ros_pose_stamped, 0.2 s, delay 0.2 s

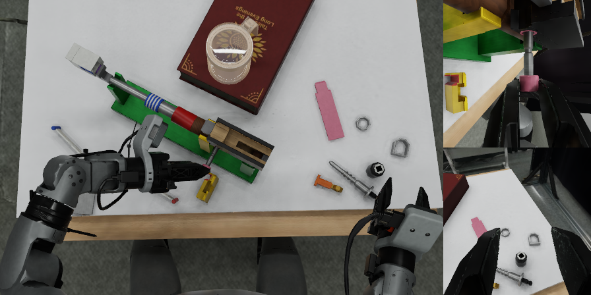R 187 -284 212, 88 -33 -34, -35 -94 0, 44. L 240 18 134, 6 -90 -43, -26 -44 86, 15. Camera 125 -11 952, 18 -1 -98, -4 -100 0
right_pose: {position: {x: 0.1874, y: -0.2845, z: 0.2119}, orientation: {x: 0.805, y: -0.144, z: 0.567, w: 0.102}}
right_gripper: {position: 0.0438}
left_pose: {position: {x: 0.2404, y: 0.0179, z: 0.1339}, orientation: {x: 0.842, y: -0.094, z: 0.096, w: 0.523}}
left_gripper: {position: 0.0150}

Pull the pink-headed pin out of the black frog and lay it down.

right_pose: {position: {x: 0.1875, y: -0.2845, z: 0.2119}, orientation: {x: 0.805, y: -0.144, z: 0.567, w: 0.102}}
right_gripper: {position: 0.0444}
left_pose: {position: {x: 0.2260, y: 0.0252, z: 0.1309}, orientation: {x: 0.844, y: -0.095, z: 0.087, w: 0.520}}
left_gripper: {position: 0.0000}
